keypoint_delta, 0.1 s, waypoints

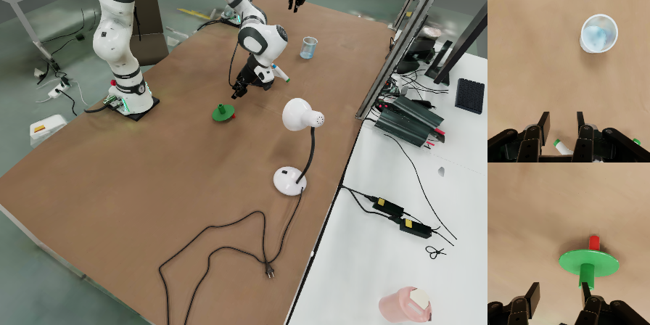R 6 765 964, -47 88 10, -2 11 -99, 53. L 307 601 1491, 0 100 0, 66 0 -76, 36. Camera 882, 5 81 59, 100 -7 0

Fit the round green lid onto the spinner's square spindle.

R474530462502502502474485495 L500499500503500496497500502
